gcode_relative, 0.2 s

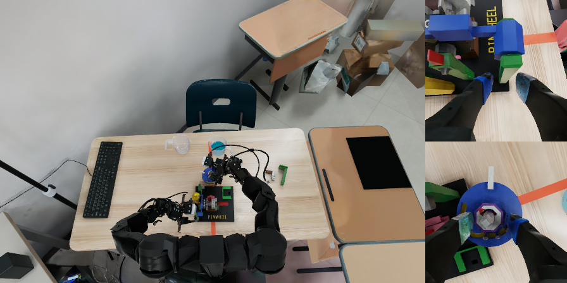R 393 -2 99, 19 48 -86, 94 -35 1, 39. L 200 73 58, -8 -72 -69, -99 11 0, 27. Camera -87 -10 1242, 50 0 -87, -3 -100 -2

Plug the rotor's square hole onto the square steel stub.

T1 G91 G1 X-0.7 Y0.2 Z0.1 A0.5 B0.0 C0.1 S18.4
T2 G91 G1 X0.0 Y0.0 Z0.0 A0.0 B0.0 C0.0 S27.9
